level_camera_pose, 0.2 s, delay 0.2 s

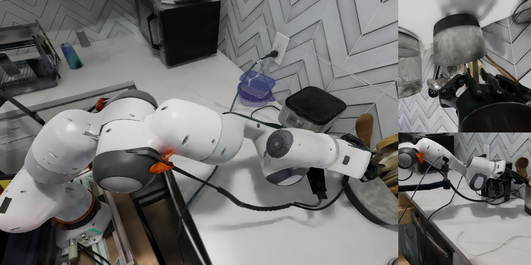R 503 463 290, 94 34 9, -4 -17 99, 32. Camera 651, 0 76 65, 100 0 0
R626616322594534509496483599032

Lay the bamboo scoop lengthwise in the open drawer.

R628616323594533509496483598000
